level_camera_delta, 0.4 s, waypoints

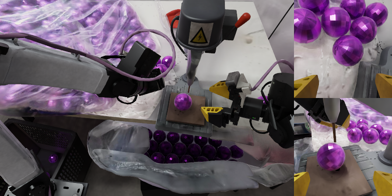R 156 463 345, -86 20 46, 47 -1 88, 75. L -27 478 431, 22 72 66, 94 -33 5, 66. Camera 550, -4 79 61, 100 5 0

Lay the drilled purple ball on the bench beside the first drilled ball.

R491514496498499500501 L505504513500496498499
